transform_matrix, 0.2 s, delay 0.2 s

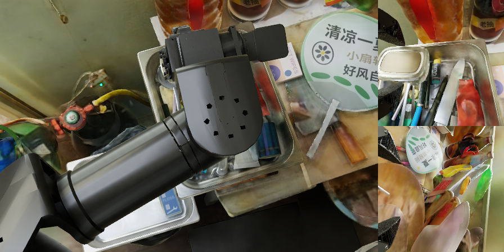R 267 -438 278, 75 32 -58, 39 -92 -2, 92. L 465 221 139, 40 -1 -92, -91 4 -40, 67. Camera 167 290 757, 27 -8 -96, -24 -97 1
right matrix: 0.542 0.385 0.747 0.267 0.210 -0.923 0.324 -0.438 0.814 -0.018 -0.581 0.278; gripper: 0.092
left matrix: -0.038 -0.915 0.402 0.465 -0.999 0.035 -0.014 0.221 -0.002 -0.402 -0.915 0.139; gripper: 0.067

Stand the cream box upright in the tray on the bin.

left matrix: -0.029 -0.914 0.404 0.437 -1.000 0.027 -0.011 0.342 -0.001 -0.405 -0.915 0.141; gripper: 0.045
